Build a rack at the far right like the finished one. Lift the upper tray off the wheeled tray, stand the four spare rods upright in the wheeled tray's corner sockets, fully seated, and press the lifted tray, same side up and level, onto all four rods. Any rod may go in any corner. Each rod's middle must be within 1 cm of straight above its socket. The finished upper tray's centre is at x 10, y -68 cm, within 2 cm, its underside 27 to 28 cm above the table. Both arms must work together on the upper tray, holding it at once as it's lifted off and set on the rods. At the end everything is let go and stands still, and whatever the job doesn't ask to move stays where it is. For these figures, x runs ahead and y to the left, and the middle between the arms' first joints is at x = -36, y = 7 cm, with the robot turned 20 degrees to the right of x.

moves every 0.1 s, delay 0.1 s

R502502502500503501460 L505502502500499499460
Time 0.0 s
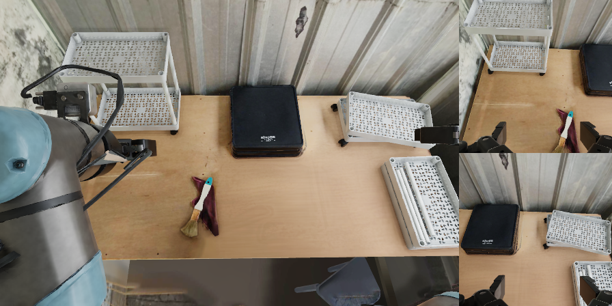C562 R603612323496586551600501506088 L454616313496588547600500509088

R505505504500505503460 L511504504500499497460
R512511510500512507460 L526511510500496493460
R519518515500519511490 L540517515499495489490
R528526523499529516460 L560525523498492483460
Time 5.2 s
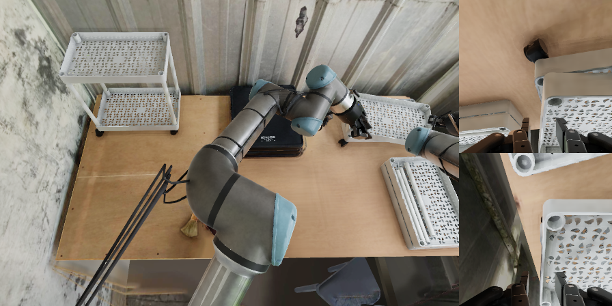C562 R684701390511582557402500520035 L625700378573567486519500598036

R499510498 L499509500
R499506499 L499505500
R500504499 L499503501
R500503499 L499502501
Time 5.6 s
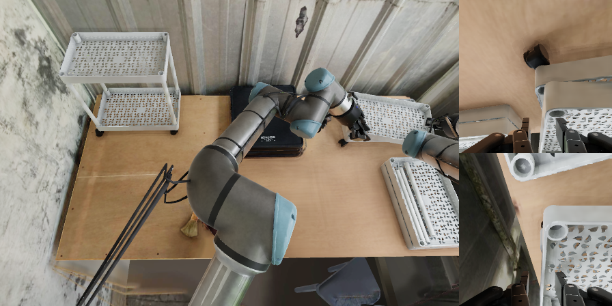C562 R684704390511582557402500520035 L625702378573567486519500598036

R500502499
hold
hold
hold
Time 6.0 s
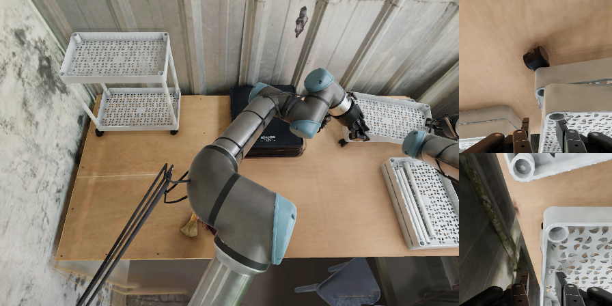C562 R684704390511582556402500520035 L625703378573567486519500598036

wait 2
R500500500500500500465 L501499500500500500465
R500500500500500500465 L501499500500500500465
R500500500500500500465 L500500499500500500465
L500500499
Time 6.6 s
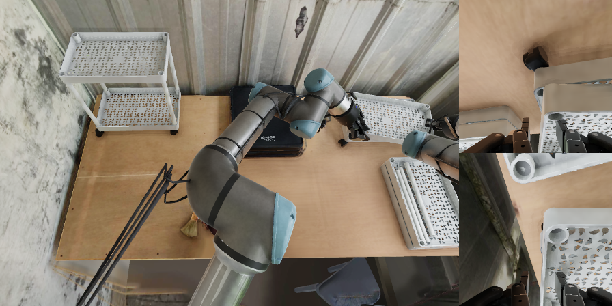C562 R684704390511582556402500520031 L625703379573567486519500598032

R500500500500500500473 L500500499500500500473
R500500500500500500487 L500500499500500500486
hold
hold
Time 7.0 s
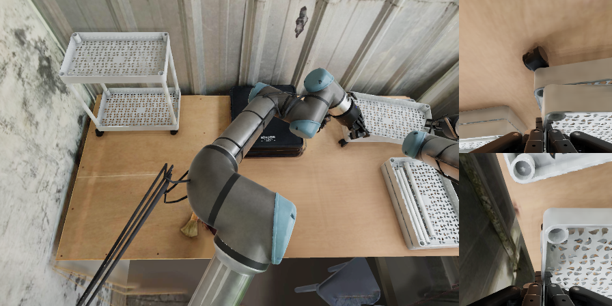C562 R684704390511582556402500520004 L625703378573567486519500598005

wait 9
R500497500 L500498501
R500495500 L500495501
R500485500 L500486501
R499475500 L500476500
R493465495 L494465494
R487457490500499500496 L489458488
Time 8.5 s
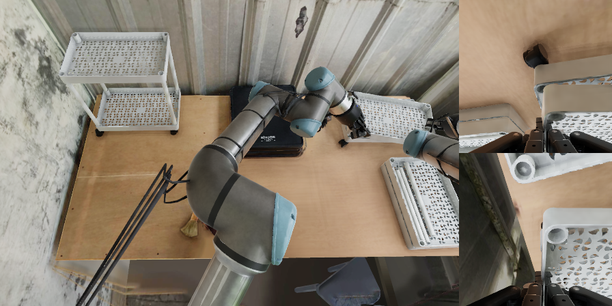C562 R684702390511582556402500520004 L625700378572567486519500598004

R473461477500497500496 L475462472500498499497
R460467466500496500496 L462468458500496499497
R446477453500494500496 L449478443500495499497
R436485444500493500496 L439486431500494500497
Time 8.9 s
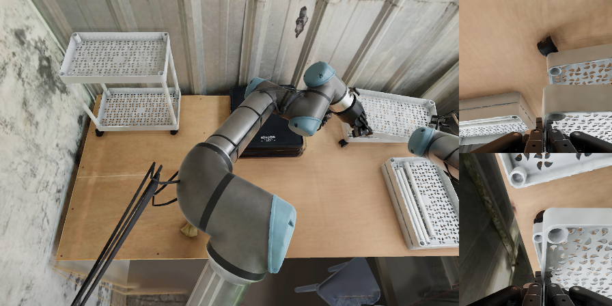C562 R679693385511582556402500519004 L620691373573567487518500598005

R429491439500493500496 L433492424500493500496
R425494435501493500496 L429495419500493500496
R423496434501493500496 L428497417500493500497
R422496433501493500496 L427497416500493500497
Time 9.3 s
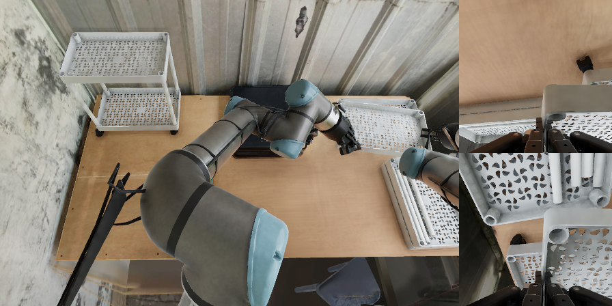C562 R663691371508582556401500513004 L605689356573567490513500599004

R422497432500492500496 L427498416500493500497
R422497432500492500496 L427498416500493499497
R423503433500492500496 L429504418500493499497
R425510435500493500496 L431510420500493499497
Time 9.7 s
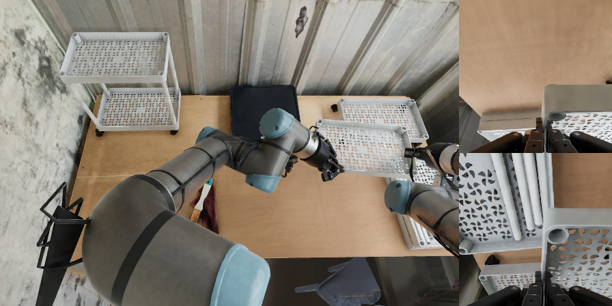C562 R645690354504582557400500507004 L587688336574567495507500600005

R431524439501493500496 L436524426500493500496
R436537444501494500496 L441537431500494500496
R447551453501495500496 L452551443501495500496
R457561462500496501496 L461561454501496500496
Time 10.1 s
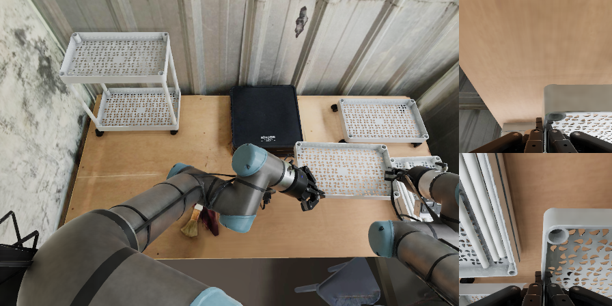C562 R628695340501582557400501502004 L572693317574567499501500600005

R470562473500497501496 L473562468
R481561482 L483561479
R489549489 L490550488
R494539494 L495541493
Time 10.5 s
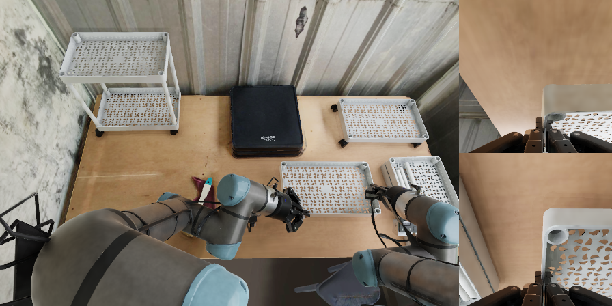C562 R620710332499582557400500499004 L565708309574567501499500600004

R497527497 L497529496
R498518498 L498520498
R499511499 L499512499
R499506500 L499507499
